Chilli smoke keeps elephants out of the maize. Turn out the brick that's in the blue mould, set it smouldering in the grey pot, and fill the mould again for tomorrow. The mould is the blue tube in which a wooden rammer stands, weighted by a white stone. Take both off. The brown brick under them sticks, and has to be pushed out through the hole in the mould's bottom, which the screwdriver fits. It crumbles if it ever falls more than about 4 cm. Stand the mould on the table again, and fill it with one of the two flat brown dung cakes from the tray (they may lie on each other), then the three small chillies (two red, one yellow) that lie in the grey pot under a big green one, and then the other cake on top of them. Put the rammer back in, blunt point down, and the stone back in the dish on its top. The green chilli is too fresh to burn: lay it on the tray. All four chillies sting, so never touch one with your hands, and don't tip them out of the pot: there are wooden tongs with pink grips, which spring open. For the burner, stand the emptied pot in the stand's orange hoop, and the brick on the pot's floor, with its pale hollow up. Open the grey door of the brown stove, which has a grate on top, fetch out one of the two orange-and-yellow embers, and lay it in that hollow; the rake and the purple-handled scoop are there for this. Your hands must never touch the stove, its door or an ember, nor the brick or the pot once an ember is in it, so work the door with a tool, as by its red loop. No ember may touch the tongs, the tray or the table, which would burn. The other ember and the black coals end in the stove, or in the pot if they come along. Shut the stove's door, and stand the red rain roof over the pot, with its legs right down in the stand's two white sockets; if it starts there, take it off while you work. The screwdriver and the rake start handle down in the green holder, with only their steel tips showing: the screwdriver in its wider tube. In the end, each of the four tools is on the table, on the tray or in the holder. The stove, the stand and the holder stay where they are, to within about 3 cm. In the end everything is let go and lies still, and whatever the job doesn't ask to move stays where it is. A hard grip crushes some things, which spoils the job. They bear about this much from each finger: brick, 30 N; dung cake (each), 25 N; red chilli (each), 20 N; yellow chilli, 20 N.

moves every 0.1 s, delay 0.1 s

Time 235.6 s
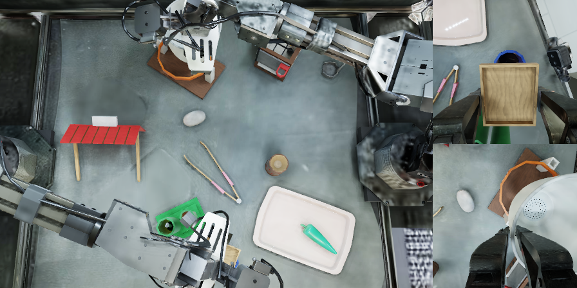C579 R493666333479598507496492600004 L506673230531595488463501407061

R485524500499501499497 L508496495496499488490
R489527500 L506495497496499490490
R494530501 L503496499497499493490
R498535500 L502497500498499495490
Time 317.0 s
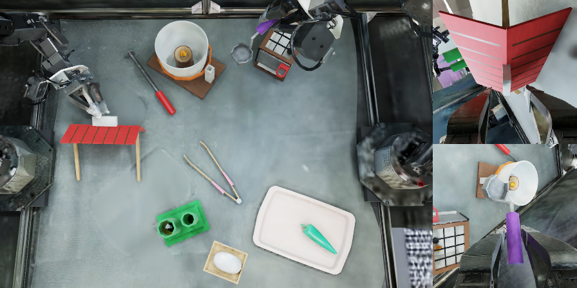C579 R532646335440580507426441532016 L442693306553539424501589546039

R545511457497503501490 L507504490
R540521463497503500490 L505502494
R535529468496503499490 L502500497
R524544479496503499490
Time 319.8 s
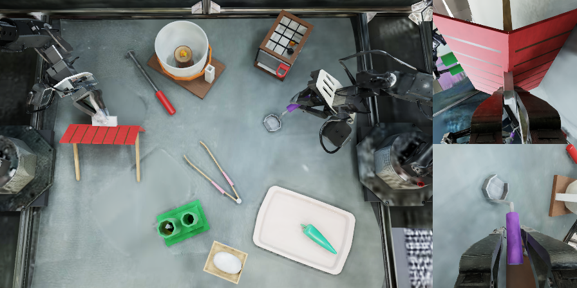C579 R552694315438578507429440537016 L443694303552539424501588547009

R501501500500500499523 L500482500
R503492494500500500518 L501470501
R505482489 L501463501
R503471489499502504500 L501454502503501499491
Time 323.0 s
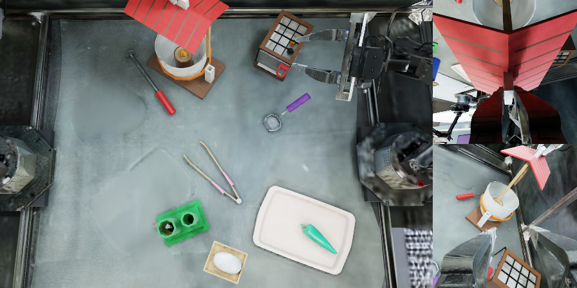C579 R542651327408532524504447585038 L488641347545584469554502584009

L502496500
L501498500
hold
hold
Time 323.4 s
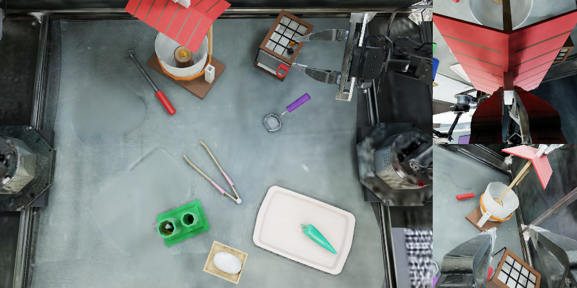C579 R542651327408532524504447585038 L489640347545584470555500584009

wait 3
L499502499
L499505499
L499508498
L498508496499501500491
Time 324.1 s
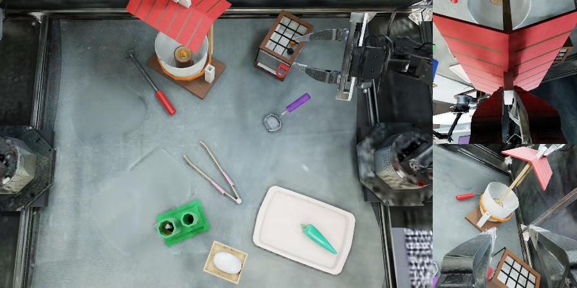C579 R542650327408532524504447585038 L489642348545584470555500584009

L497508496
L497508496
L497509497
L498510497
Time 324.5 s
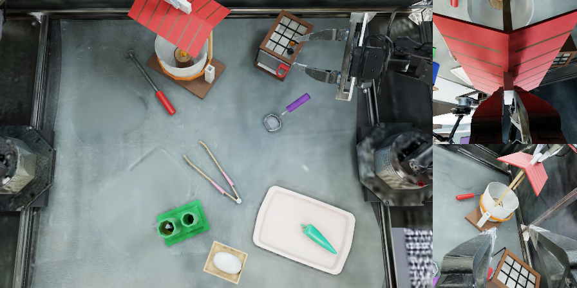C579 R542650327408532524504447585038 L489645347545584469556501583009

L498511497
L498512497
L497511498
L497512498
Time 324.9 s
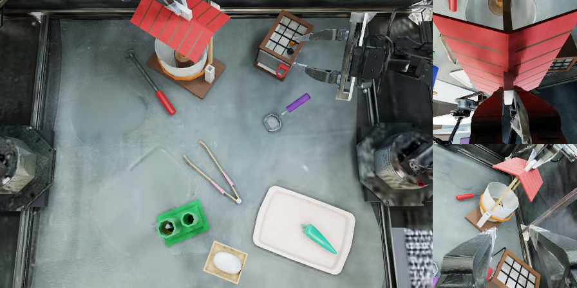C579 R542650327408532524504447585038 L489651347545584469556501583009

L497506498
L497501498
L497498498
L497497498
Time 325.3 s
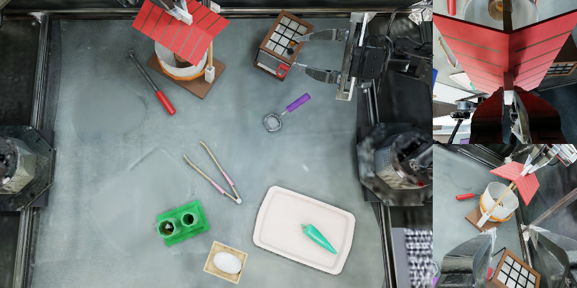C579 R542650327408532524504447585038 L489654347545584469556501583009

L497496498
L497496498
L498497498
L499499499
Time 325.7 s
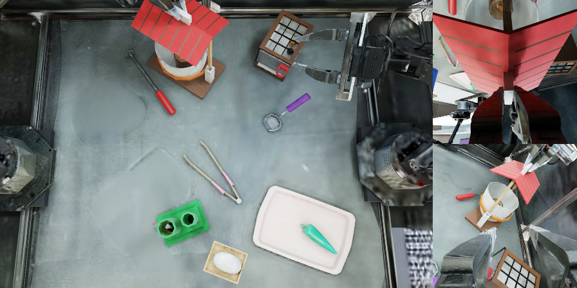C579 R542650327408532524504447585038 L489653347545584469556500583009

hold
hold
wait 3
L499502500
L499502501
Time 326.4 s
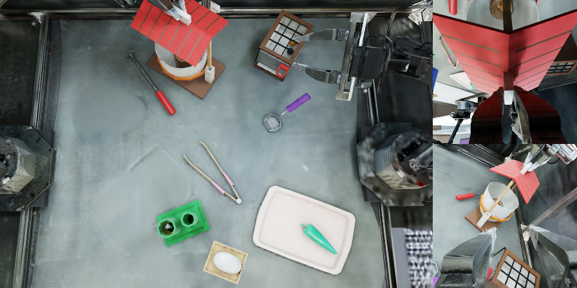C579 R542650327408532524504447585038 L489653347545584469556500583009

L500502500
hold
hold
L500503501
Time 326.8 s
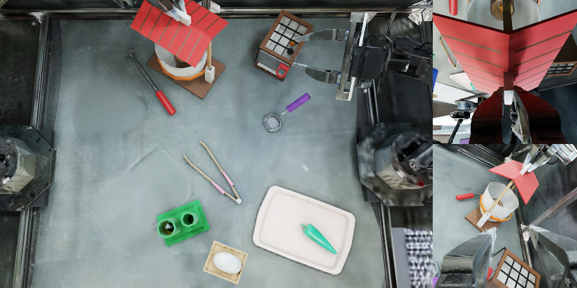C579 R542650327408532524504447585038 L489654347545584469555501583009

L500505501
L501507500
L500507500
L500507499
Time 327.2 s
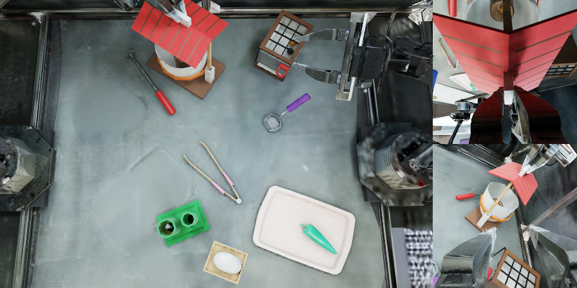C579 R542650327408532524504447585038 L489656347545584469556500583009

L500508499
L501509500
L500510500
L500511500
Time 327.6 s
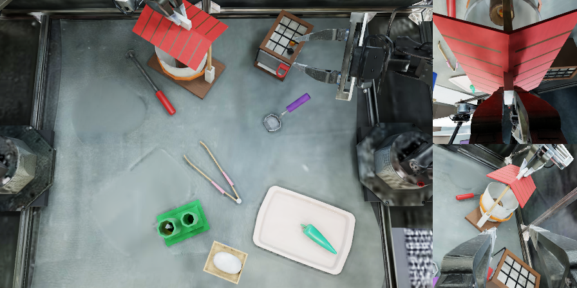C579 R542650327408532524504447585038 L489659347545584470556500583009

L500511500
L500511500
L500512500
L500508500
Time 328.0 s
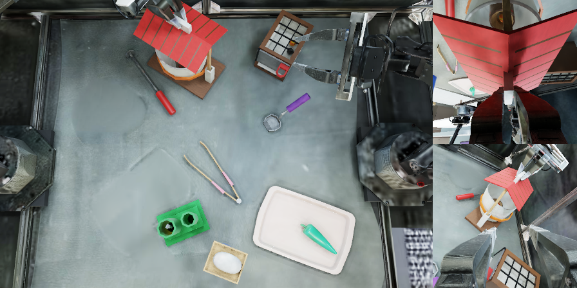C579 R542650327408532524504447585038 L489662347545584470556500583009

L500505500
L501504499
L501503500
L501503500
L500503500
L501503500
L501503500
L500503500
L500503500
L500503499
L501502500
L501503500
L500503500
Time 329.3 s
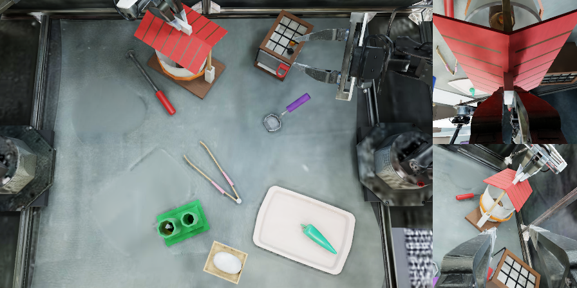C579 R542650327408532524504447585038 L489663346546584470556500583009

L499502501
L499502501
L500501500500500501525
L500501500500500501525
L500500501500500501518
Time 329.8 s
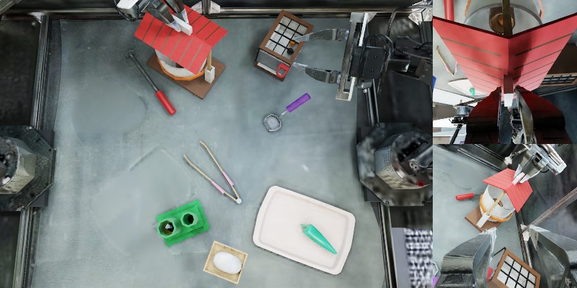C579 R542650327408532524504447585038 L489664347545584469556501583031

L500497500
L501496500
L501495501
L501496501
